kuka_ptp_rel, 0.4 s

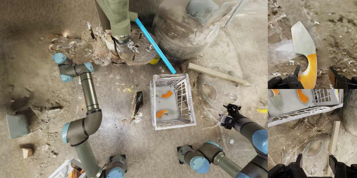R joints -62 -57 -104 -97 64 135, 372 -397 444, 37 -31 -88, 86 -26 45, 58. L joints 101 -23 25 -95 -94 51, 859 582 67, 6 -5 -100, 64 77 0, 58. Camera 425 181 1113, 20 -8 -98, -11 -99 6

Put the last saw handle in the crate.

R: GRIP(57.9)
L: PTP_REL {A1 -0.12, A2 0.50, A3 0.60, A4 -1.15, A5 0.01, A6 -0.20}
L: GRIP(57.9)
